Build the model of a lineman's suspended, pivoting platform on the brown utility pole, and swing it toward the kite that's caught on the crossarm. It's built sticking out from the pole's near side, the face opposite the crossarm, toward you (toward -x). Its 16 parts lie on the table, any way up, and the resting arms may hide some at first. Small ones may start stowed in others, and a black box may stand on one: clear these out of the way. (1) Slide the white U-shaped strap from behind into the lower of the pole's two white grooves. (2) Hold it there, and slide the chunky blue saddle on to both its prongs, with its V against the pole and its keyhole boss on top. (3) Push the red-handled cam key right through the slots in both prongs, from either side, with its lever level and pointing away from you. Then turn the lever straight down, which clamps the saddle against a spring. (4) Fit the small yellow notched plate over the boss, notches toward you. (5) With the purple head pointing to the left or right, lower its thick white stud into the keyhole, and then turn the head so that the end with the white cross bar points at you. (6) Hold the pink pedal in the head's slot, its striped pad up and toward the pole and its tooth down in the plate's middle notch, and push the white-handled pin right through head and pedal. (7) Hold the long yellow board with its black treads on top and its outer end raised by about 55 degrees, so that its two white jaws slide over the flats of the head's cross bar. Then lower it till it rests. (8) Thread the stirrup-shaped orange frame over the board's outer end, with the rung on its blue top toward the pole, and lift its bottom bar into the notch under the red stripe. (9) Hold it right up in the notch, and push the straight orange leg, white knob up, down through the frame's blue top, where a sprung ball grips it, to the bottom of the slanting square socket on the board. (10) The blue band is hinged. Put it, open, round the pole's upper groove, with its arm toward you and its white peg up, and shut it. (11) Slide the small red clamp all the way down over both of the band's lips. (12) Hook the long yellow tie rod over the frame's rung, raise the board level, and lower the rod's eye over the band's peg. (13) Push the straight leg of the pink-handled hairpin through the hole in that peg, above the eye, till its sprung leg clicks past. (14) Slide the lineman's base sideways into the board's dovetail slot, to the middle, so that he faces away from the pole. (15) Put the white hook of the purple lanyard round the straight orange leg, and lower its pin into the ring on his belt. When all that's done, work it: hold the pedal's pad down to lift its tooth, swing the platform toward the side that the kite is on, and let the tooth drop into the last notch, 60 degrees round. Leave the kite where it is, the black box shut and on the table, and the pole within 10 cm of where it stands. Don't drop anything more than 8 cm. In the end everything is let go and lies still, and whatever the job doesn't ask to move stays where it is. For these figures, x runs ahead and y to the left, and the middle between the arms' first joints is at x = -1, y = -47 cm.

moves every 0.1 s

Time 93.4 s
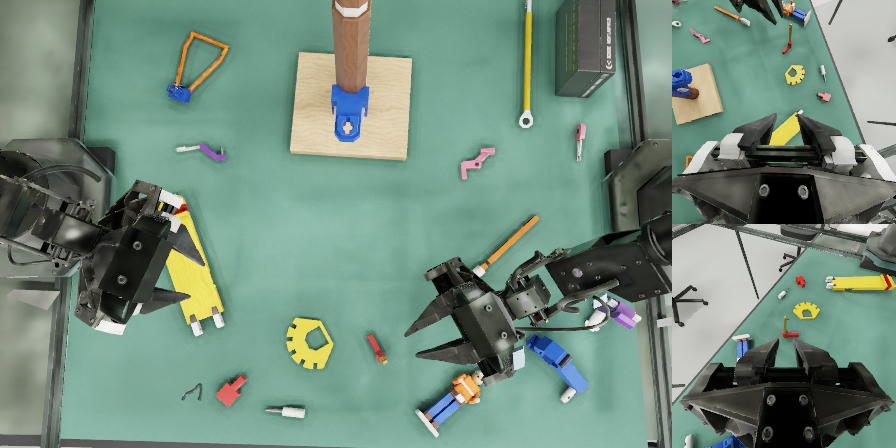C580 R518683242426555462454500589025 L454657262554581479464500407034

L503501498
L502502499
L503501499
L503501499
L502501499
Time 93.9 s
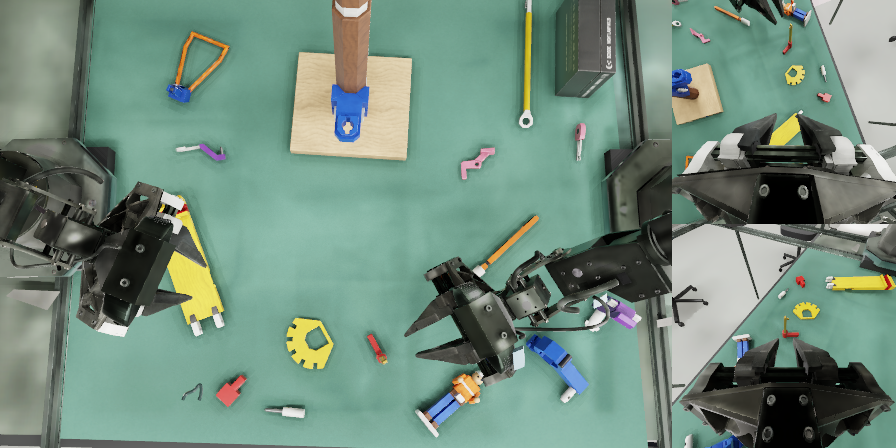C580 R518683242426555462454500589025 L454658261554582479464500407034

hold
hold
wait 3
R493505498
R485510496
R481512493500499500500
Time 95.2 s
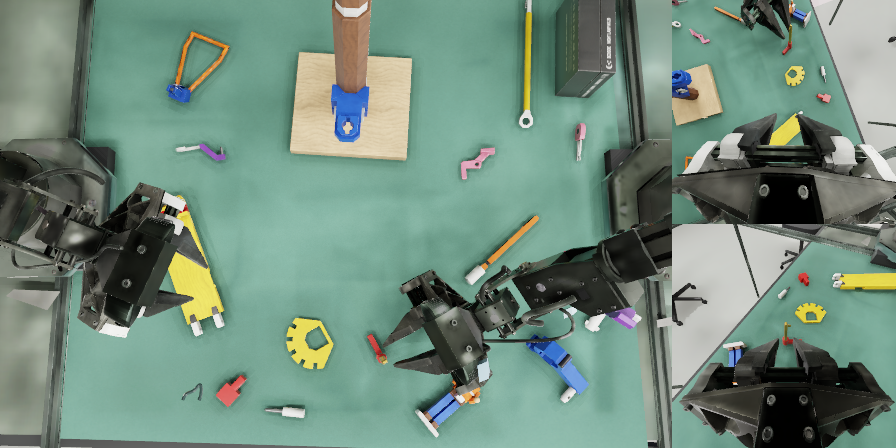C580 R511690239427556461453500588025 L455658261554582479464500407034

R489502497
R491501497
R491501498
R491500497
R492499498
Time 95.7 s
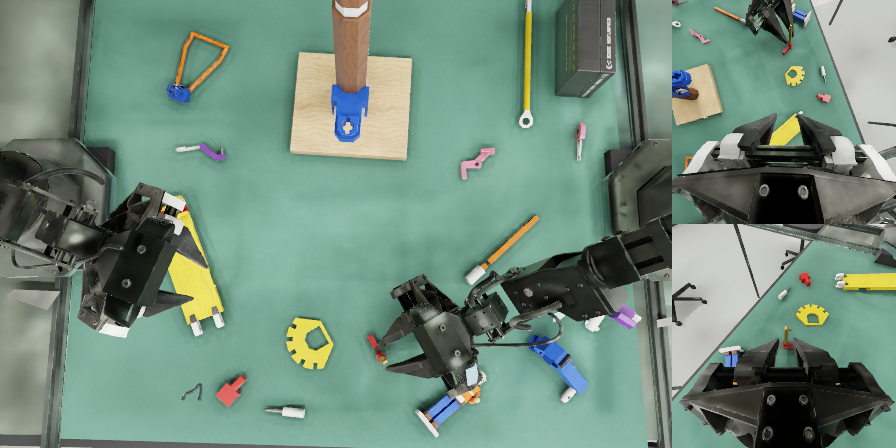C580 R508691237427556461453500588025 L455658261554582479464500407034

R494498498500500501493
R495497500500500501493
R496497500
R497497500
R497497500
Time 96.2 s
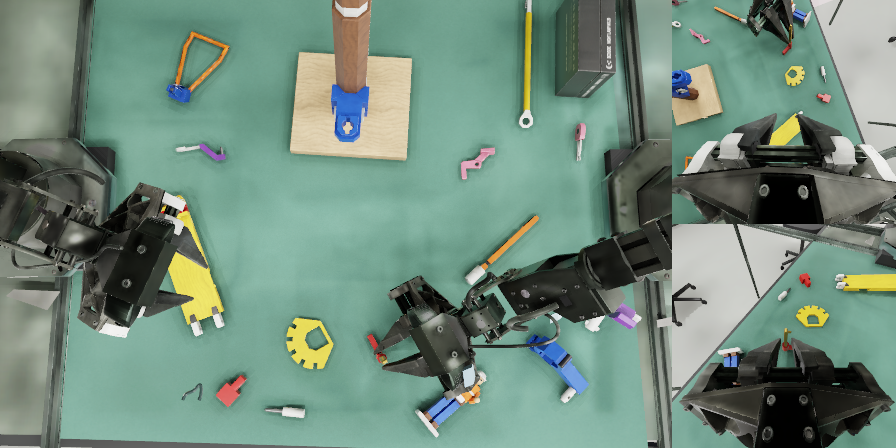C580 R508691237427556460452500588018 L455658261554582479464500407034

R497497500
R498498500
hold
hold
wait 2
R500500501500500500488
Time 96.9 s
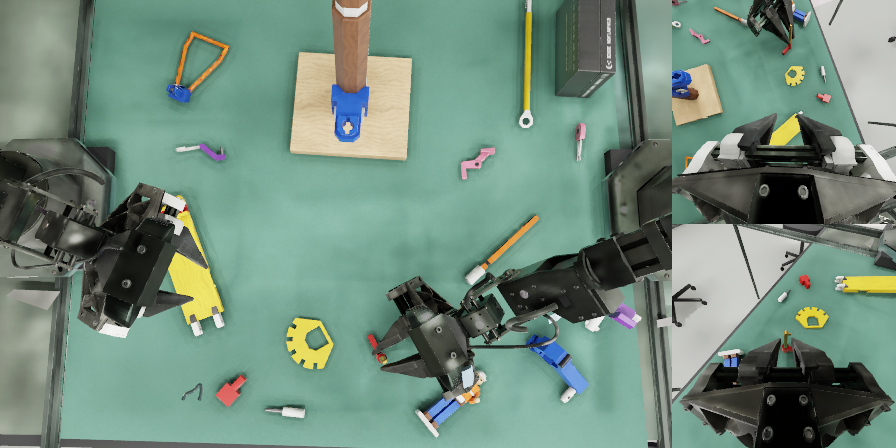C580 R507691237427556460452500588015 L455658261554582479464500407034

R500499500500500500488
R500499500500500500495
R499499500
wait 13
R500489501 L512498497500503495500
R500477502 L523496493501507490500
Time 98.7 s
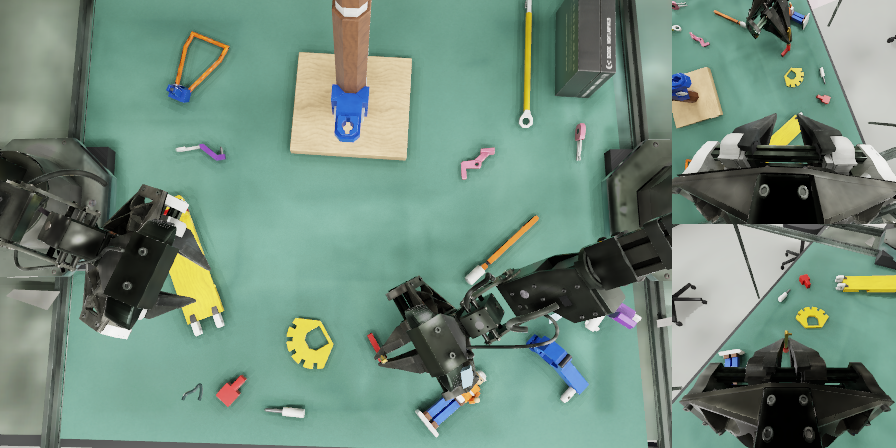C580 R507690237428556460452501588005 L456658260556580478462501408034

R501464507499501505500 L530493492502508486500
R502459513498502509500 L532492493502507485500
R505466515498503509500 L527492495501505487500
R508470519497503510500 L526492497502505487500
R510470522497504512500 L527491498503505486500
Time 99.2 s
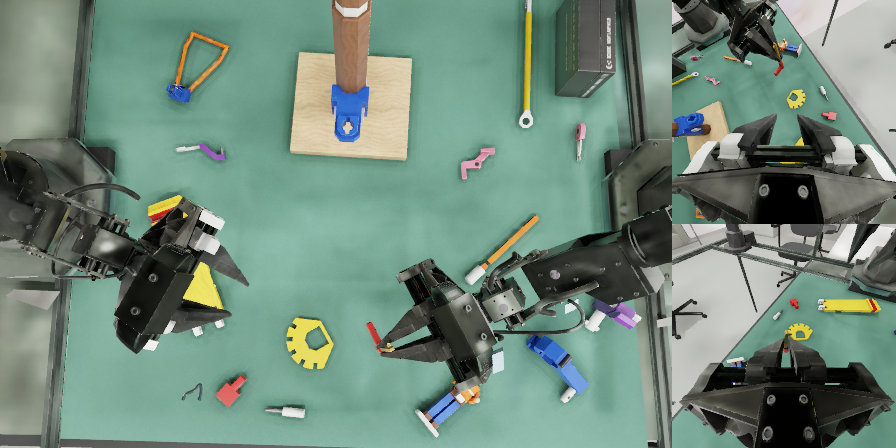C580 R507673242419544461456498590005 L468656256567569473452512413034

R510471523497504513500 L526491498503504486500
R510471523496505513500 L525489498503504486494
R511470523496504514500 L526488499504504485494
R510472523496504513500 L524488499504504485500
R510472524497504513500 L524488500505503485500
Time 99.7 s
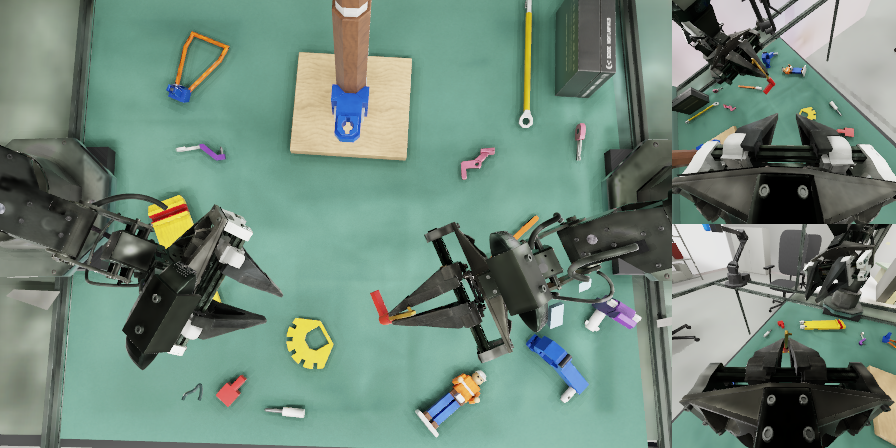C580 R510658252409523465463495593005 L478653254577556471449528419029

R510472524497504514500 L524489502505502485500
R510474522497504513500 L523489502504502486500
R510474522497504513500 L523490504505501486500
R511473523497504513500 L523489505505500485500
R510475522497504512500 L522490506505499486500
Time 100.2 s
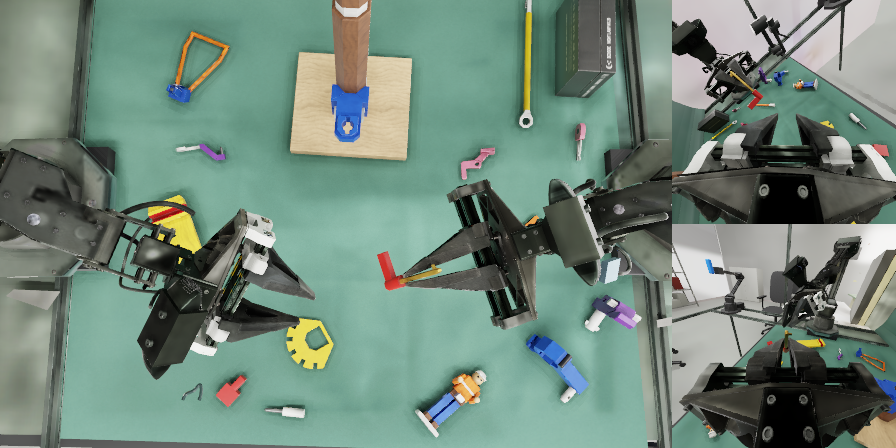C580 R513643262405499470470493595005 L487650253586542471453544423029

R510475522497504512500 L520490507505499486500
R510475522497504513500 L520488507506499486500
R509477521497504512500 L519488508506499486500
R509476522496504512500 L519487509507498485500
R509475522496504512500 L520486510509498484500
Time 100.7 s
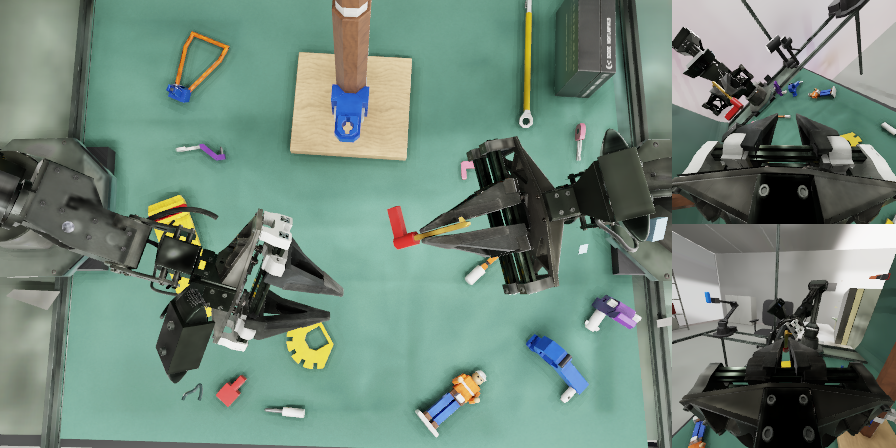C580 R516628272406477477478493597005 L495647254593527475463560429029

R507483517497503509500 L515488509507498487500
R506487515497503507500 L514487510507496486500
R506487514497502507500 L516487512509496484500
R504494510498502504500 L517485513511495482500
R502502505 L515486514512494482500
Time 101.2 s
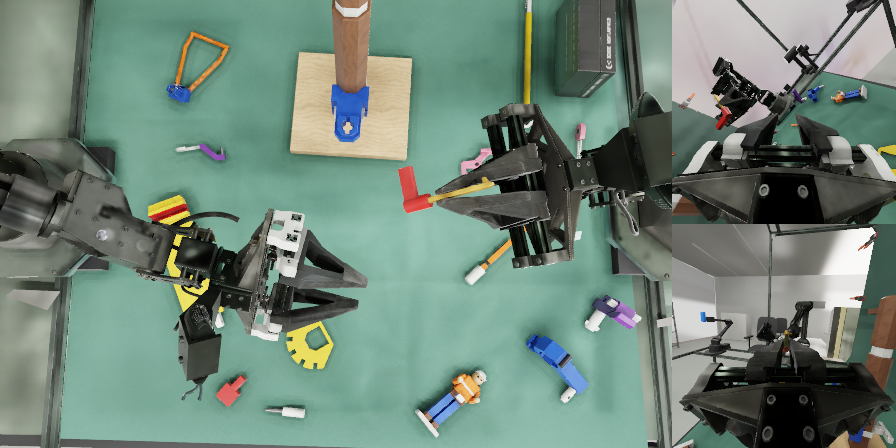C580 R518619278409463482483494598005 L501644257598509481481577439029

R500506500 L513486516512493482500
R500507500 L511486516511493483500
R500509500 L510486518512492483500
R500509499 L508487518512491483500
R499508500 L506487518512490484500
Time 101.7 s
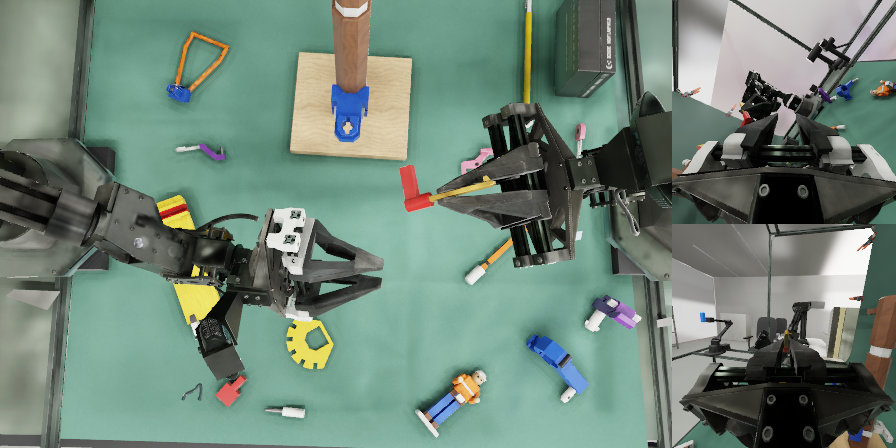C580 R518620278409464482483495598005 L506641262599488490506589455029

R499507499501500498506 L504488517513490484500
R499504499 L502489518513490485500
R499503499 L500488518513489485500
R500502500 L498489519512488485500
L497490517512488486500
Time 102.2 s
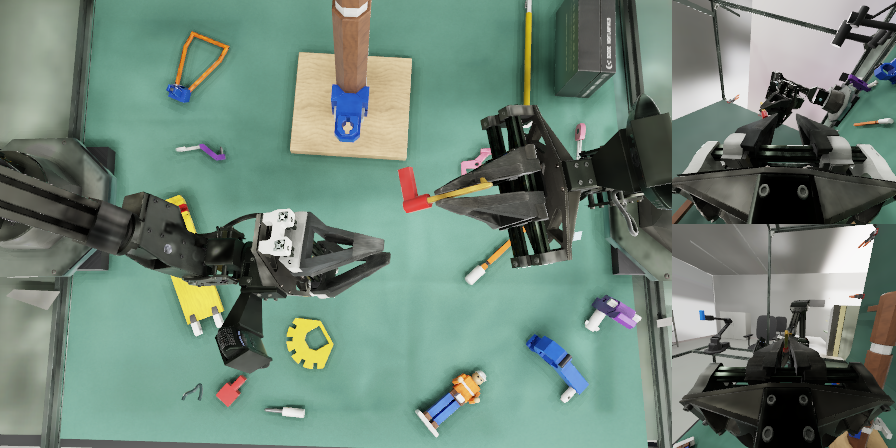C580 R518621278408465482483495598005 L507639267595468500531592477029

L495490517513488486500
L493490517513487486500
L492491517512487487500
L491491516512487487500
L493490515512487488500
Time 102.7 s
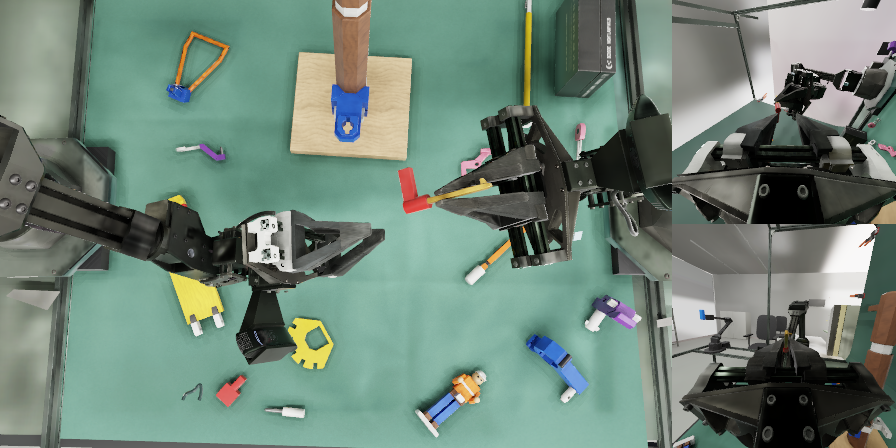C580 R518621278408465482483495598005 L505638272587451508549587503029

L495489516511487489500
L500487513506491493500
L504487510502496496500
L505488508501498497500
L505488507
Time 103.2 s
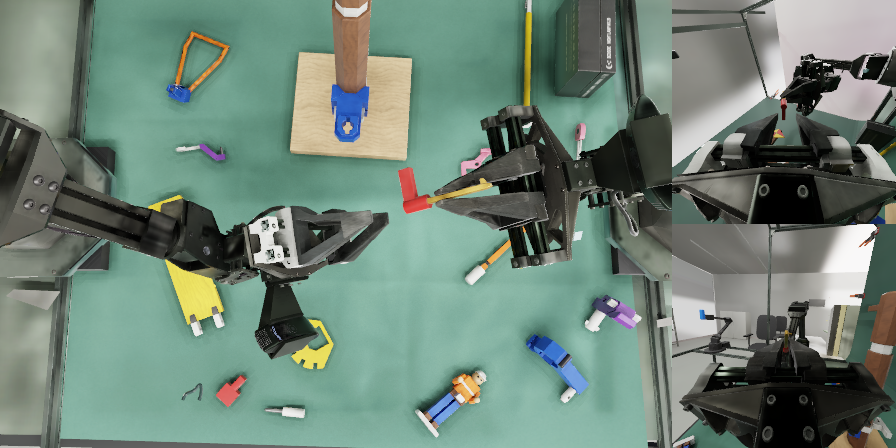C580 R518621278408465482483494598005 L506635275582444511555582513029

L505489506
L506489506
L505488506501498498500
L502490506
L500492505
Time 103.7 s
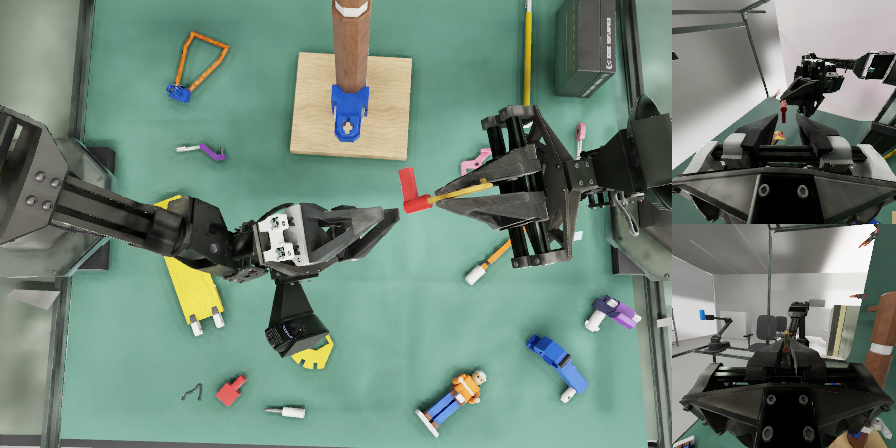C580 R518621278408465482483494598005 L508633275581443512555582515029

L499493505
L499493505
L499494505
L499493505
L498494503
L498494502
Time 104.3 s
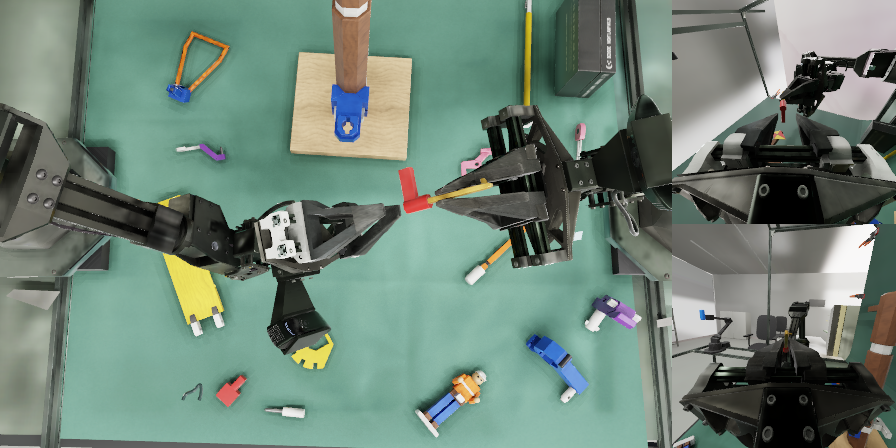C580 R518621278408465482483494598005 L508633276581443512555582516029

L498494501
L498497501
hold
hold
hold
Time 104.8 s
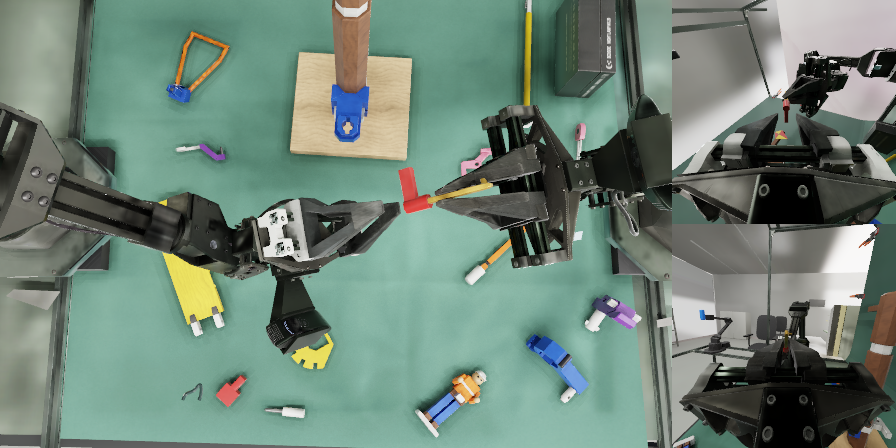C580 R518621278408465482483494598005 L508632277580442512556581516029

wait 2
L506495502
L512489505500501499500
L517484506
L519481506
L517484502
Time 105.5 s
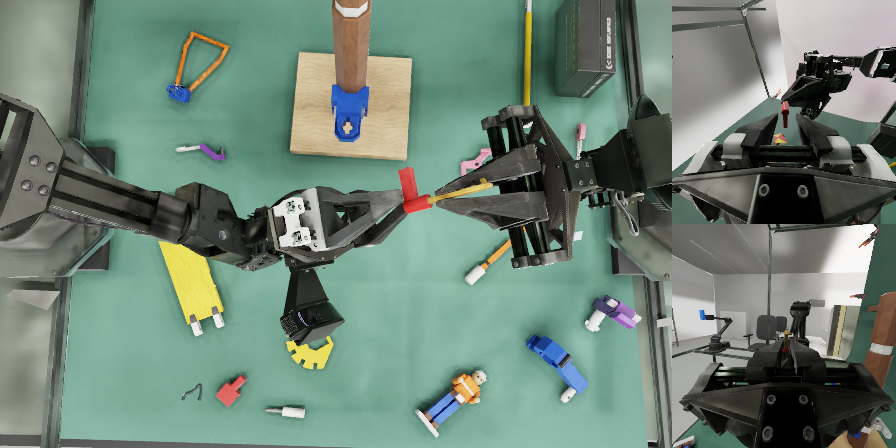C580 R518621278408465482483494598005 L513628279581442511556581515029

L513486500
L508490500
L505492499
L503493499
L502494499
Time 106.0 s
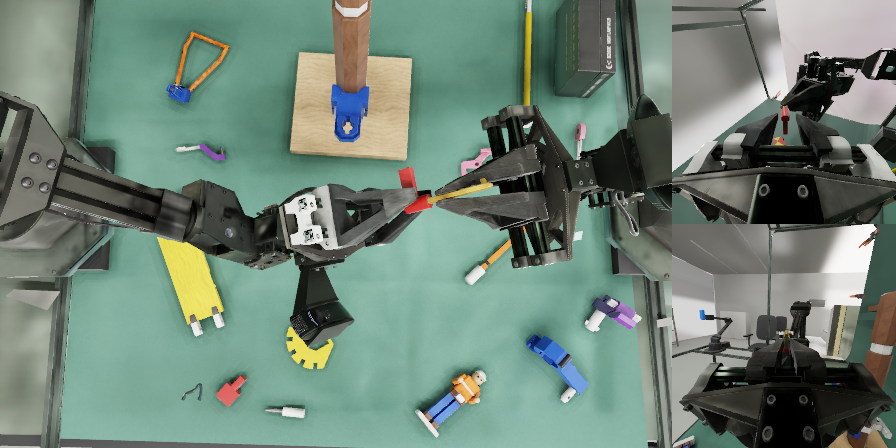C580 R518621278408465482483494598005 L515627279581442511556582515029

L502494499
L502494499500500498493
L501496499500500499493
L500498500
hold
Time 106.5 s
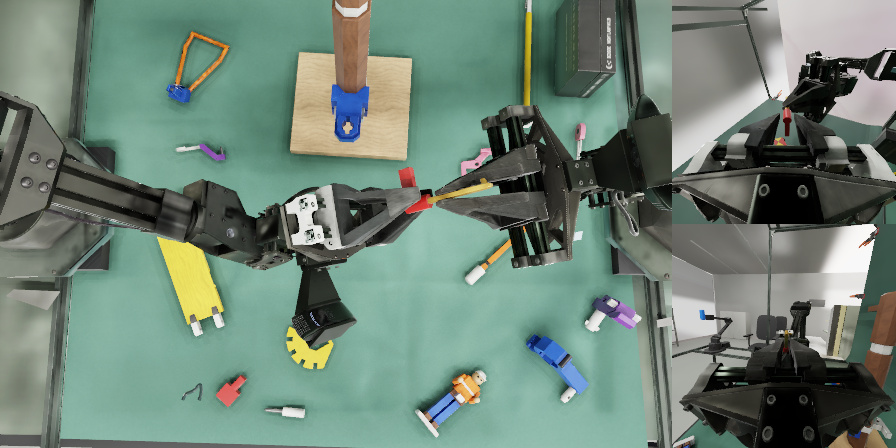C580 R518621278408465482483494598005 L516625278580441511557581515023

hold
hold
L500499500500500500488
L500500501500500500488
L500500500500500500493
hold
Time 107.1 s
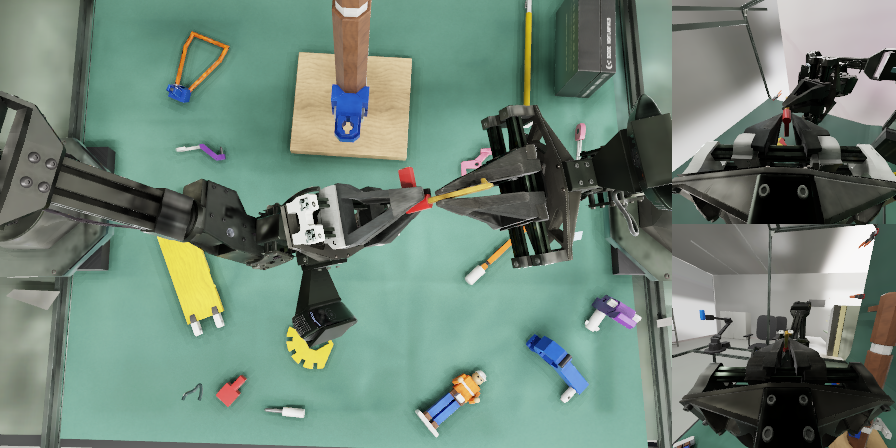C580 R518621278408465482483494598005 L516625278580442511557581515013

hold
hold
L500500500500500499493
L500499500500500499493
L500500500500500500494
L500499500500500500494
L500500500500500500494
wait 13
R500501499499500500514
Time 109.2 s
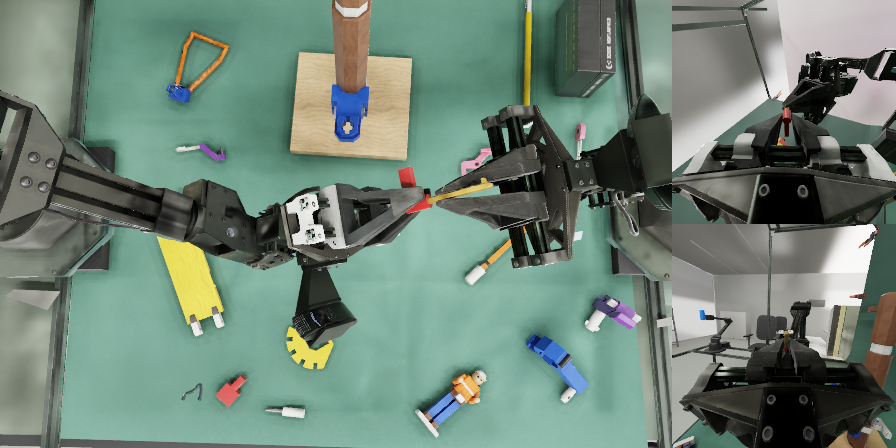C580 R518621278408465482483494598007 L516625278580441511557581515012

R500501500499500500510
R499501500500500500505
L501502500
hold
hold
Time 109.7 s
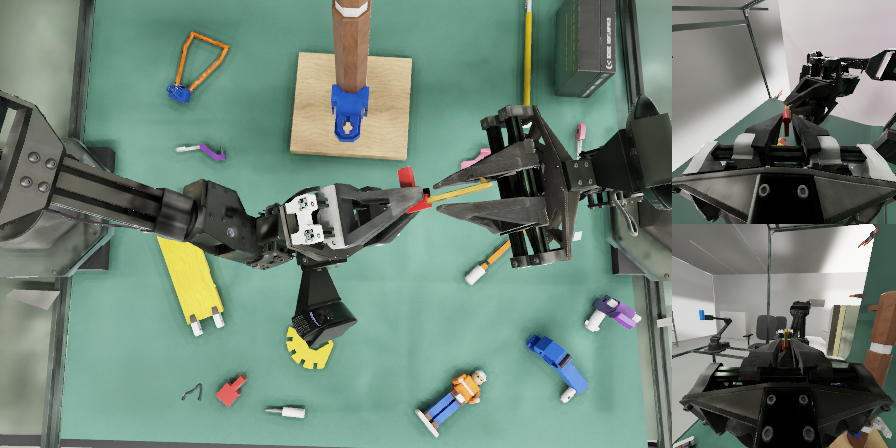C580 R518621279408465482483495598015 L516625278580441511557581515012

hold
hold
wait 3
R507502501 L499485502499499499490
R514505503 L498469503498497499490
R515504503 L498470502497497499490
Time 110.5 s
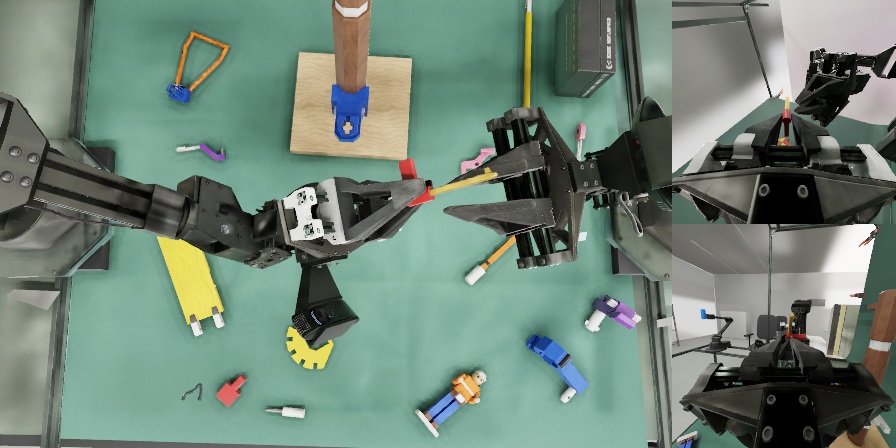C580 R521623278408465482483495598015 L516619280580441514557581516012

R513503504 L494477513500499500490
R512505506 L492486524503501502490
R511505506 L490491531505501503490
R509508508499502498500 L488503536505502505490
R507511510499503496500 L486515534506504507490
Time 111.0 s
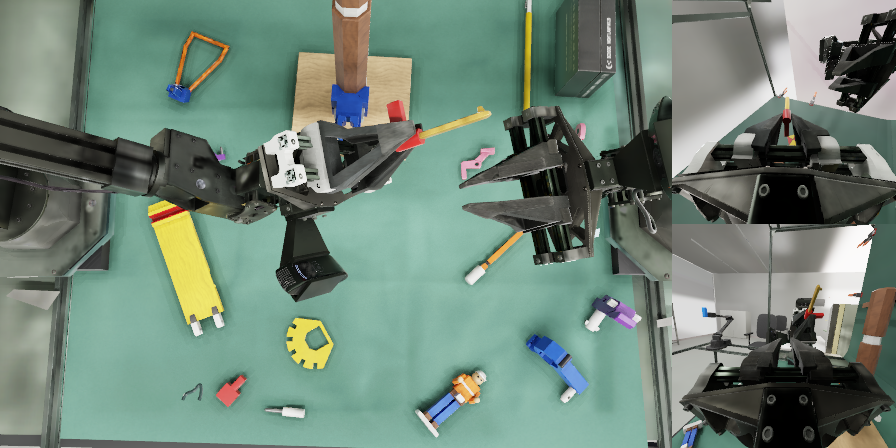C580 R525625280408466482483494598015 L512612291580441509556580520012

R505512511499504495500 L485522533506506508490
R500516515498506492500 L482525530506506509490
R496520517498508490500 L480529528505506511490
R494521518499508489500 L480530525504506511490
R493523519499509488500 L478533522502506512490
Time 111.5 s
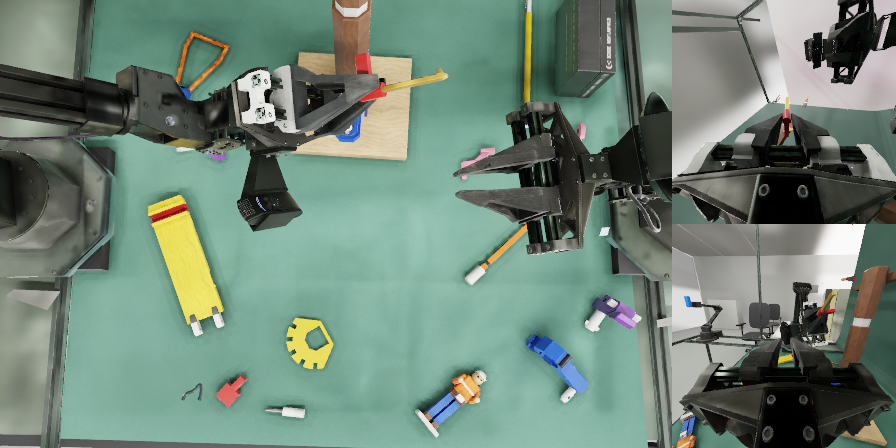C580 R524632285403478491491497600015 L504620304587451498548584523012

R492526520499510487500 L476535520500506512490
R491525520499509488500 L476534517499506512490
R491525518498509488500 L475535515498505512490
R490522519499509488500 L474536513498505513490
R490520519499509489500 L474537512497505513490
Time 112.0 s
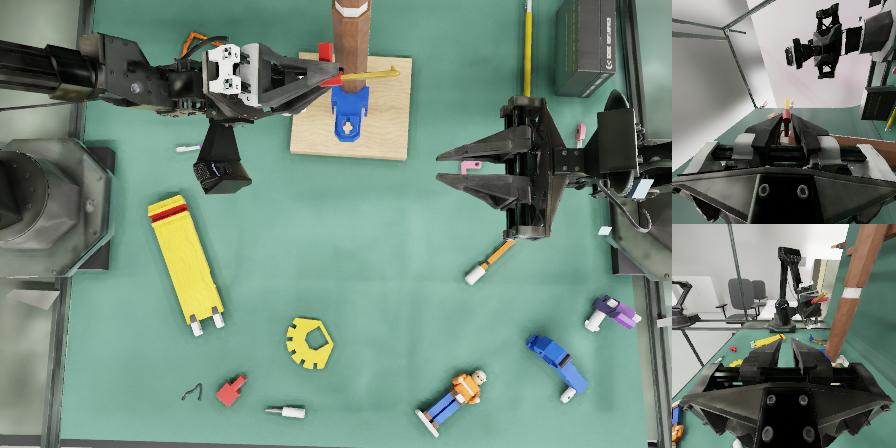C580 R521645292400498504504498600015 L494632312593465490536591521012

R489519519499509489500 L473539511495505513490
R489520520498509489500 L471539509494505513490
R489520518498509489500 L471540507493504514490
R489519520499510490500 L472540506492503513490
R488519519499509490500 L472542505491503513490
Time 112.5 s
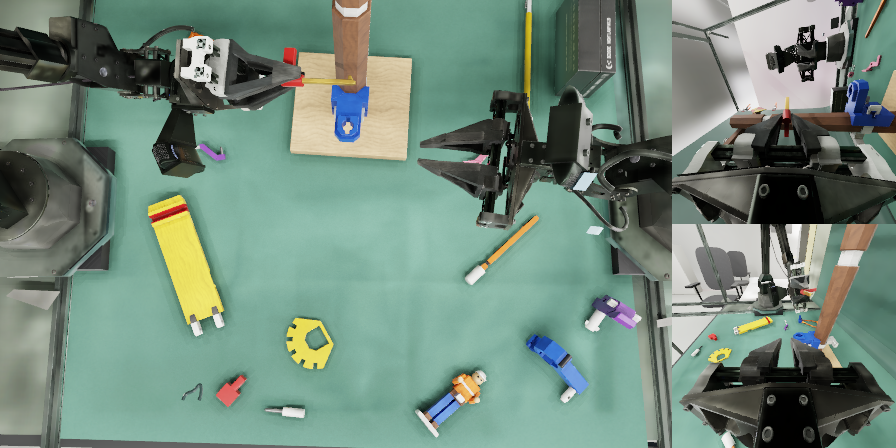C580 R518655300403516517517497599015 L483645317597480486522596515012

R489519518498509490500 L473543504490503513490
R489518519498509490500 L477546505489501512490
R489519520499509489500 L481549504489500512490
R489517519499509490500 L483549504489499511490
R490514518498509491500 L488546504491498509490
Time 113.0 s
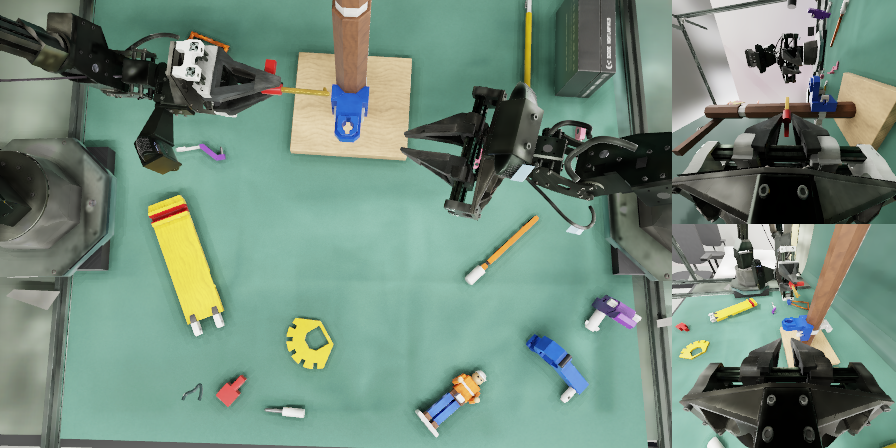C580 R514666307410533528528493596015 L476661322599492487509599506012

R491512516498508493500 L492542503492497507490
R492509513498506495500 L494537501493497506490
R493506512499505496500 L495531501494497505490
R494500508499503498500 L495522500495498504490
R494499508499503499500 L496519500496498503490
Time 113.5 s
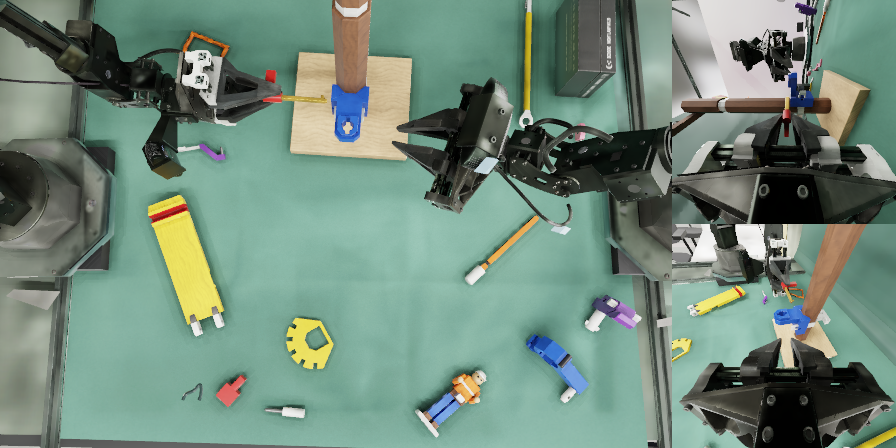C580 R513672310416542534533492594015 L475671323599497490504600502012

R494499507500503500500 L496518500496498503490
R495499507500503499500 L497518500496498503490
R494498507 L497517500497498503490
R494498506499502500500 L497517499496498503490
R495498506500503500500 L496517498496499503490
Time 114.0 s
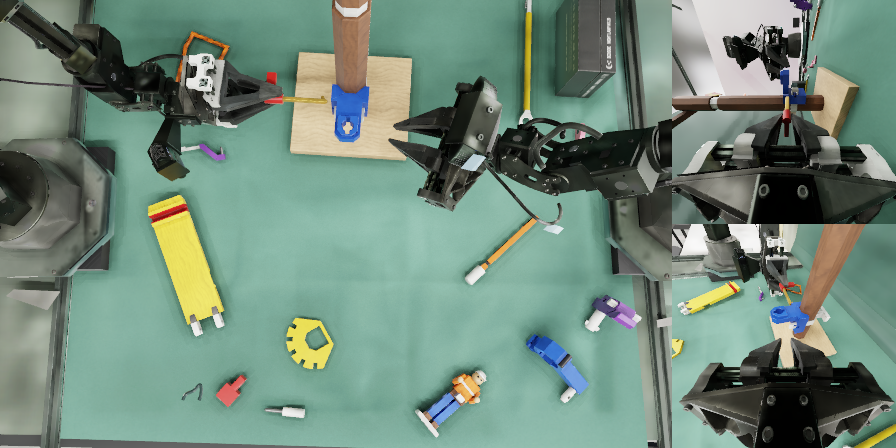C580 R512674312419545536536491593015 L475675325600498493502600502012

R495498506500503499500 L496517499496499502490
R495496505 L497513498497499502490
R495494502 L497510497497499502490
R496493502 L497509496497500502490
R496493501 L497509495497500502490
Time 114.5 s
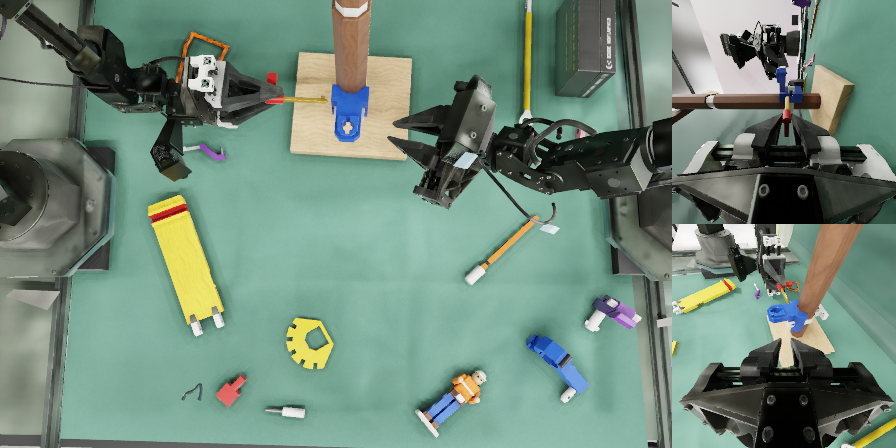C580 R512675313420547538538490592015 L474676325600498494502600502012

R496494501 L497509495497500502490
R496493501 L497509495496500502490
R497494501 L497507495497500502490
R498496501 L497504496
R499497501 L498503497
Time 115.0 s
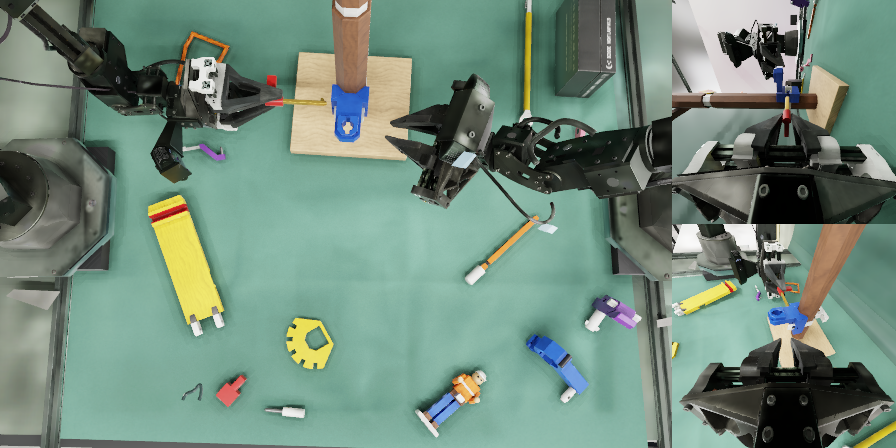C580 R511674313420546538537490592015 L474678325600499494501600500012

R499497501 L499502497
R500497501 L499501498
R500498500
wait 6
L500500499
L502500498500501500490
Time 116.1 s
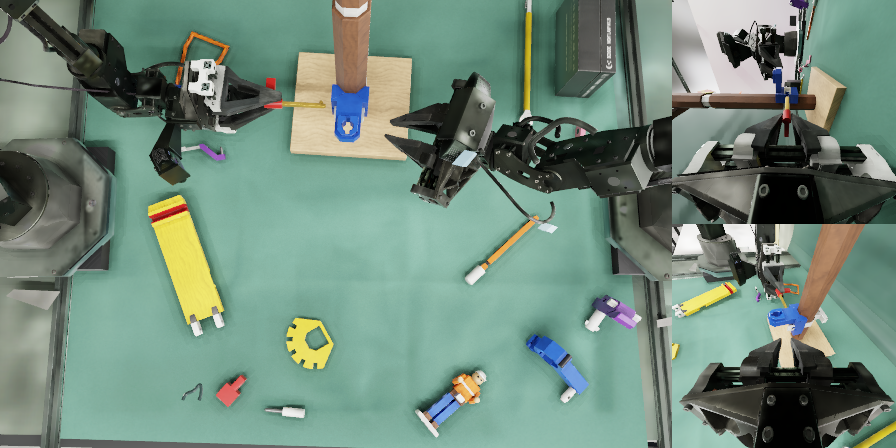C580 R511673313420546538538490592015 L474678324600500494500600499012

L502500499
L503500500
L503500500501500499490
L503500500
L503499500
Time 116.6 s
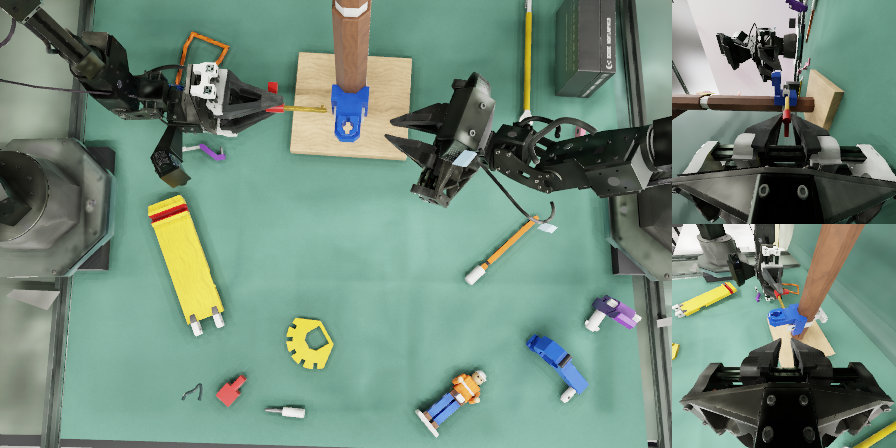C580 R511673313420546538538490592015 L474679323600500493499600498012

L504498502502500498490
L504499501
L504498502502501498490
L504498503502501498490
L504497503503500497490
